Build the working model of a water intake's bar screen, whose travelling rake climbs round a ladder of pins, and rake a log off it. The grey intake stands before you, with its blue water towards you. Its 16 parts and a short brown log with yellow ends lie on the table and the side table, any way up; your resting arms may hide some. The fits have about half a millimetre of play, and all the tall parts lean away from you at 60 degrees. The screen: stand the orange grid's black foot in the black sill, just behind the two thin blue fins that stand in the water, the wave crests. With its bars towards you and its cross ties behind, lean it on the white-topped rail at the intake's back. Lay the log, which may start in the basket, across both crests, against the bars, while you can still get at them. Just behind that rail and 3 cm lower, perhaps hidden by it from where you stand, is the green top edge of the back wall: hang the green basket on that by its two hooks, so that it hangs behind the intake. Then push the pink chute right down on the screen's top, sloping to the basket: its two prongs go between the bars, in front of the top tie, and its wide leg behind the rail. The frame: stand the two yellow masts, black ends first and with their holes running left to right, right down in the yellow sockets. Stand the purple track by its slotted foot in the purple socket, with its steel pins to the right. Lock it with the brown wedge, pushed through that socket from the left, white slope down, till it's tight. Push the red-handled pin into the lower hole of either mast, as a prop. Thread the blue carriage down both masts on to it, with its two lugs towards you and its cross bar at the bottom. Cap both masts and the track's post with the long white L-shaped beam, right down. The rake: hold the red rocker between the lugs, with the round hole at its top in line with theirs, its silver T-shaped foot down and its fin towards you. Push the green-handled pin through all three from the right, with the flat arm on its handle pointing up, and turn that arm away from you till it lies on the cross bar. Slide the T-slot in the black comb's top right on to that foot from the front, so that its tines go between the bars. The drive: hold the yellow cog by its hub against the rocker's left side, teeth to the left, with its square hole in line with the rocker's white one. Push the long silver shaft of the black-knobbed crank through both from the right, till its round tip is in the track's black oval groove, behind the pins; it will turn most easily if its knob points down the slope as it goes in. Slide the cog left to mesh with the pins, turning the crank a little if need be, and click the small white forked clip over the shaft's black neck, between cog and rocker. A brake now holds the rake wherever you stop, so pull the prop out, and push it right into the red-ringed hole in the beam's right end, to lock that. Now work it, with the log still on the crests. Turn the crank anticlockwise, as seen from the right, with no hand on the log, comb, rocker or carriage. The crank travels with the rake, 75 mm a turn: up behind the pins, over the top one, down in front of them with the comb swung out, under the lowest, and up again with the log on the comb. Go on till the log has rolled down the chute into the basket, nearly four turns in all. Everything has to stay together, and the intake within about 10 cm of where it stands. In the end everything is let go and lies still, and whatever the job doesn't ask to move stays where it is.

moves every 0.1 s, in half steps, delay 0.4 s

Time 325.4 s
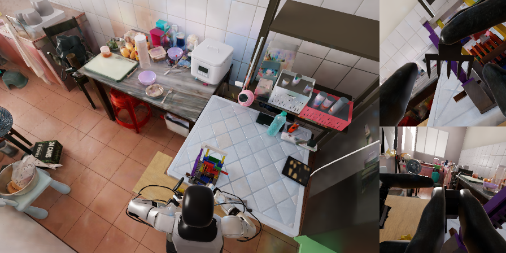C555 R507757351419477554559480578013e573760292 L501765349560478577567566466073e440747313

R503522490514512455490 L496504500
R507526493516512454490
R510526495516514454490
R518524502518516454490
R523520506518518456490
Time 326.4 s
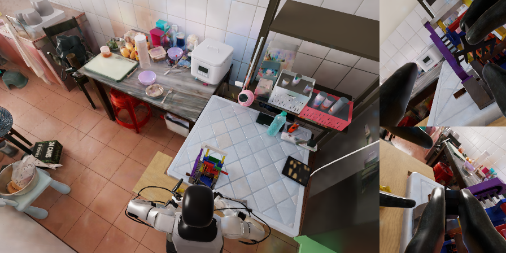C555 R512762349431509571550435557014e580753288 L500765348560477576568565466066e440747312

R530514525506500477490 L506508520480494484500
R529516529504498482490 L508510519478496482500
R529516527504498484490 L508512517478496482500
R520510516501500490490 L508510519478494480500
R511504509 L508510521476494476500
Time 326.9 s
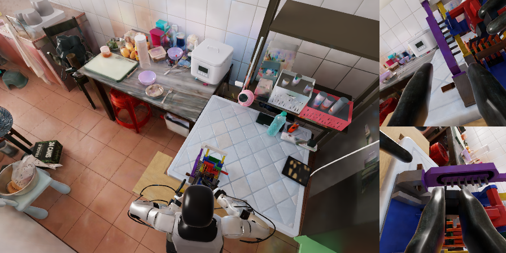C555 R520765353437521575532419549014e584748290 L502769351554485583577549459038e442750312

R509502507 L508508517480496482500
R507502505 L506506518482496482500
R507502505 L507504515484494481500
R507500505 L508502517482494480500
R507500505 L506502518482494480500
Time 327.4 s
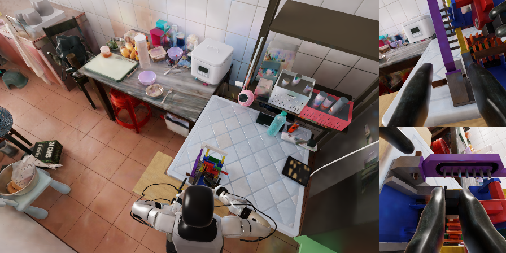C555 R523767356437525574524416549014e585747292 L503772354550492586584531455038e444753313

R504500504 L506504518482494478500
R502500502 L506502518484494477500
R502500502 L503500514491496485500
L503498508495498492500
L504496504
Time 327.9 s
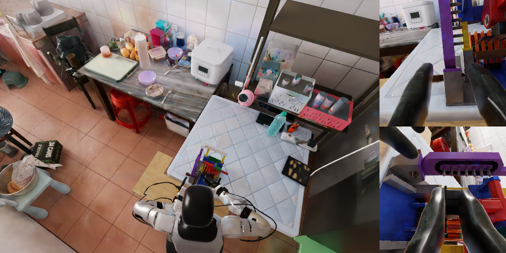C555 R524767357438525574524416548014e585746292 L504775357544499590589512456038e446755313

L504496502
L504494502
L504494502
L504496502
L504498502
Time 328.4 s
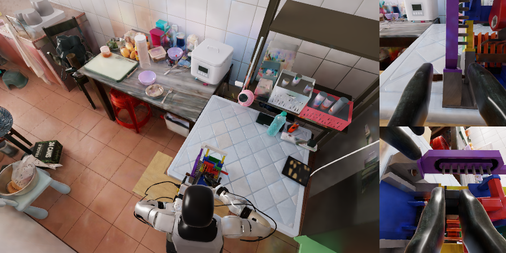C555 R524767357439526575524416548014e585746292 L504776359542501591591503458038e447756313

hold
hold
hold
hold
R500502500 L505500512500500500495
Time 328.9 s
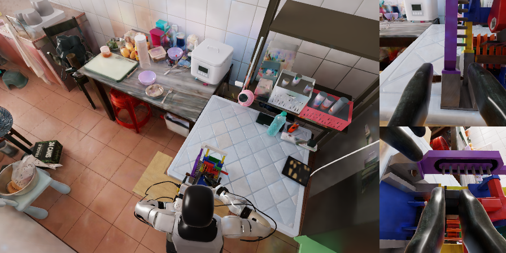C555 R524767357438525575524416548014e585746292 L505775359542501591591502458038e447756313

R500504502502500498490 L508500519500502500495
R500504502 L508500521
R500504502 L506502520
R498504500 L508502517
L506502518
R498502500 L503502514
L503500514
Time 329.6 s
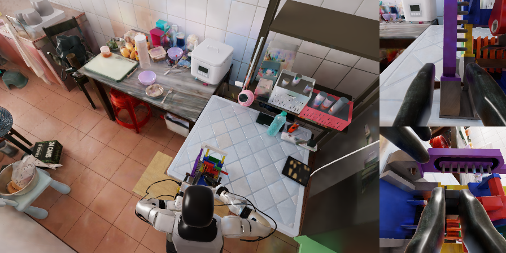C555 R525768358439526575523415548014e585746292 L506775362543500590590501457034e448756315

L505500516
L503500512
L501500508500500502475
L498500504500500502475
L498498502500500502487
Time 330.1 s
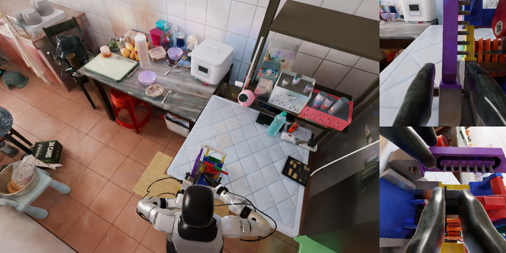C555 R525768358439526575523415548014e585746292 L508775365543501590590501457034e450756316

L502498500500500500493
L502498500500500500493
L500498500500500500493
L500500500
hold
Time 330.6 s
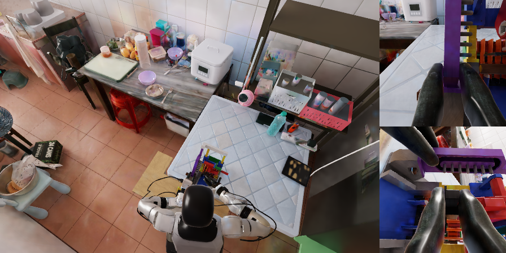C555 R525768358439525575523415548014e585747292 L508775366543501590590502457016e450756317

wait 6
R500502502
R502502502
R502504504
R503504506
R505504508
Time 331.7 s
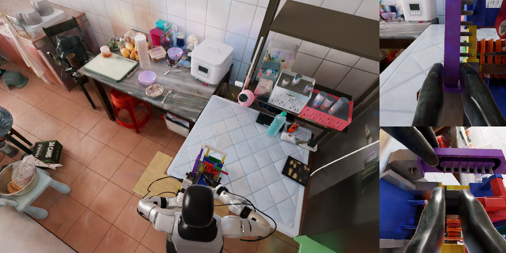C555 R525768358439525575523415548014e585747292 L508775366543501590590502457016e450756317

R505504506
R505504506
R505506508
R505506508
R507506507
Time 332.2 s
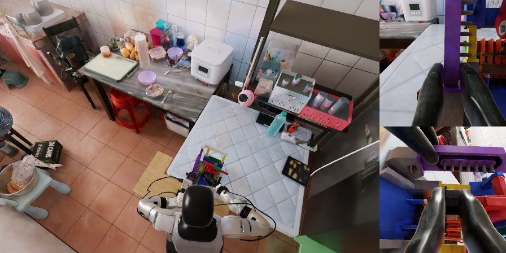C555 R525769359438525575522415547014e585747292 L508775366543501590590502457016e450756317

R507506507
R507506507
R507506507
R507506507
R507506507
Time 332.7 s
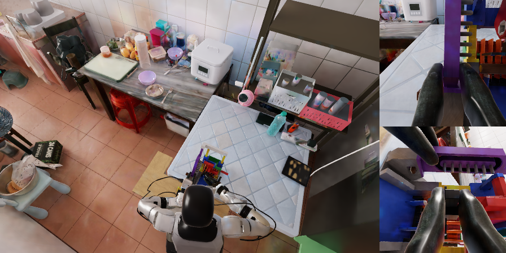C555 R525769359437524574522414547014e585747293 L508775366543501590590502457016e450756317

R507506507
R507506505
R507506505
R509506505
R509506507
R507506505
R509506505496504498490
R509506507496504498490
R504502504
R504500500496504500490
R502500498
R502498496
R500498496
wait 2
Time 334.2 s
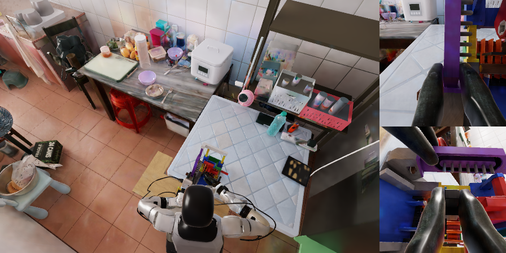C555 R525769359438525574522415547014e584747293 L508775366543501590590502457016e450756317

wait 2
R502500498498498502490
R502502498
R504502500
R506504503
R504504504
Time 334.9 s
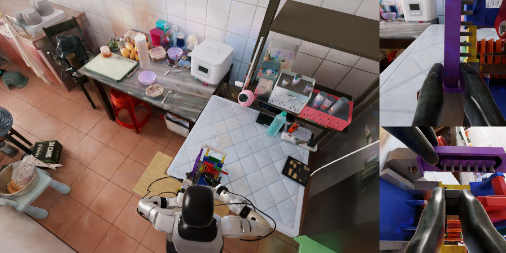C555 R525769359438525575523415547014e585747292 L508775366543501590590502457016e450756317

R502504504
R502504504500502498490
R502504504
R502504504
R502504504
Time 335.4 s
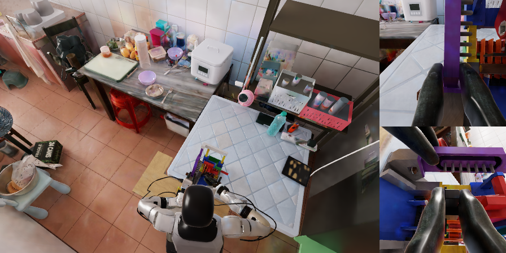C555 R525769359437524574523415548014e585747292 L508775366543501590590502457016e450756317

hold
R502502502
hold
hold
R502502500
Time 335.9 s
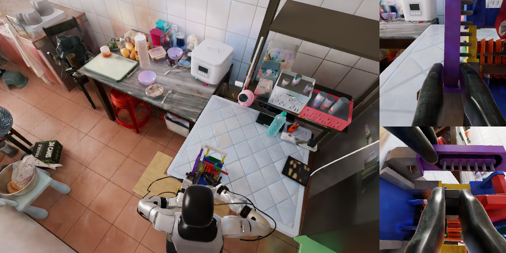C555 R525769359438525574523415548014e585747293 L508775366543501590590502457016e450756317

hold
hold
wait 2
R502502502 L500500500
R504504504502498502490 L502498500
R507506505
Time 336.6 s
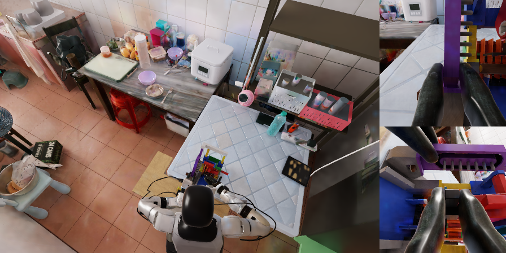C555 R525769359438525574523415548014e585747293 L508775366543501590590502457016e450756317

R507506507
R507506509
R507508509
R507508509
R507508511
R507508511498504498490
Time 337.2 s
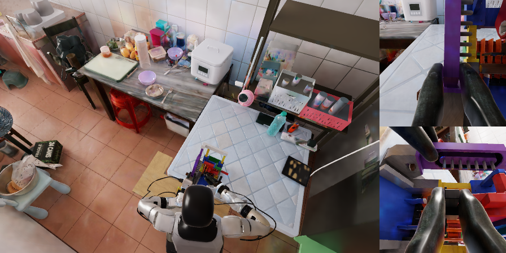C555 R526770360436523573523415547014e585747293 L508775366543501590590502457016e450756317

R509510511
R511508509498506498490 L502496500500502498490
R511508507498506498490 L504496500
R511508507498506498490 L504496500
R511508507 L502498500
